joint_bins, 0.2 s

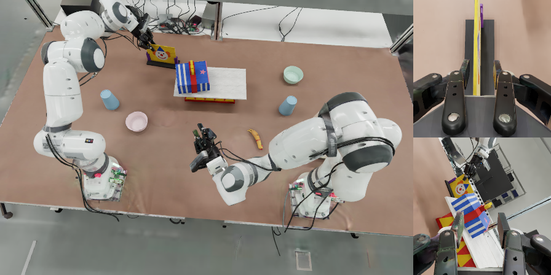R joints 82 11 17 -138 -110 97 92, 146 52 279, 86 51 -1, 26 -43 86, 40. L joints 0 46 -5 -74 -33 116 110, 730 378 135, -4 -53 -85, -100 10 -1, 30. Camera -292 -4 1190, 40 2 -92, 8 -100 2

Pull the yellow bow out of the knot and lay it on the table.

128 128 128 128 128 128 128 121 130 123 129 130 129 121 128 89
